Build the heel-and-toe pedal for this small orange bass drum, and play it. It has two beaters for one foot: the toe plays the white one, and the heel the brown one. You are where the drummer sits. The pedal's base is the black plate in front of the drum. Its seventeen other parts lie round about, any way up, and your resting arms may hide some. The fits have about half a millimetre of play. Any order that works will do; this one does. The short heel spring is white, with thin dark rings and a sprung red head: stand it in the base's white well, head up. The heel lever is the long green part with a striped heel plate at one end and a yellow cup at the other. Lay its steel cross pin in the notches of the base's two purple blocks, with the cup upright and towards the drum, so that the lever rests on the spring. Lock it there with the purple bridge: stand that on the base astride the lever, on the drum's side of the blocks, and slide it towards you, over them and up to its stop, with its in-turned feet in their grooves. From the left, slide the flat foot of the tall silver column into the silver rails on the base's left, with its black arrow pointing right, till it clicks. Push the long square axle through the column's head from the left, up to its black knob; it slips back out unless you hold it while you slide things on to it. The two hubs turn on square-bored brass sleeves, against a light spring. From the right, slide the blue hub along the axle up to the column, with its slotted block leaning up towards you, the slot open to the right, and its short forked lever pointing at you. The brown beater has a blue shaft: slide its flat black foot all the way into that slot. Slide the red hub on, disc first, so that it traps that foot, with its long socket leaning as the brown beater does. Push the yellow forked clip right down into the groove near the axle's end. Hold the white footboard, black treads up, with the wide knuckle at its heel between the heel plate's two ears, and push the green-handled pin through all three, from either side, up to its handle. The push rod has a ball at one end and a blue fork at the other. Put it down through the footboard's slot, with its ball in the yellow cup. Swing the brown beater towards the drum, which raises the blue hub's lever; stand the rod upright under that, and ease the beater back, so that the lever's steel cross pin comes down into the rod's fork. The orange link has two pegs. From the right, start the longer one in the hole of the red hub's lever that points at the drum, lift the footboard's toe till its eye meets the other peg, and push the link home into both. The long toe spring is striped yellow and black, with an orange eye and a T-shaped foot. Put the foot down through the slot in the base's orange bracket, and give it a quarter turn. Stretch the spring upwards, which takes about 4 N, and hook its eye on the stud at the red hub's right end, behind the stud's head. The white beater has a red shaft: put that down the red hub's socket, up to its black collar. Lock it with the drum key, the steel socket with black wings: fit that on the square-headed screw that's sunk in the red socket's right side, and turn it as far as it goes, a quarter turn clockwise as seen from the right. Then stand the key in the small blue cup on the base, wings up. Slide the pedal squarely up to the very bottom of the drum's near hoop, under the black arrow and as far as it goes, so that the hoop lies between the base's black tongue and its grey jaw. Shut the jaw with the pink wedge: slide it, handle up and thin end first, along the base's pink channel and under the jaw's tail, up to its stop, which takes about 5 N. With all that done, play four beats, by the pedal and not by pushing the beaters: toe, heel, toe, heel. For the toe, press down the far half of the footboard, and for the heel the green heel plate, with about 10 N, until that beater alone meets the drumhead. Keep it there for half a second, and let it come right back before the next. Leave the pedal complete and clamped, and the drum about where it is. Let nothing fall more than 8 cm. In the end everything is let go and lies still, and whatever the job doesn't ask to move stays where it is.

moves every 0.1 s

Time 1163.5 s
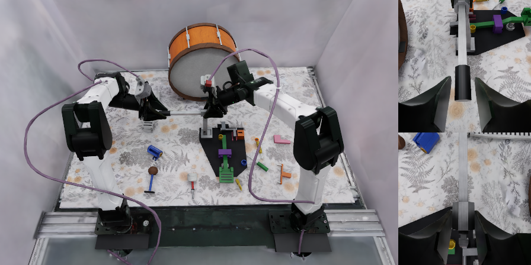C559 R501676377414551502503501600028 L466675378597525497497501400033

L499502499
L500502499
L500502499
L500502499
L500502499
L500502499
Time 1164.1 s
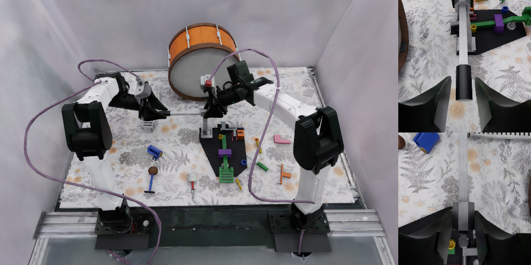C559 R501676377414551502503501600028 L466675379597525498497502400033

L500502498
L500501498
L500501498
hold
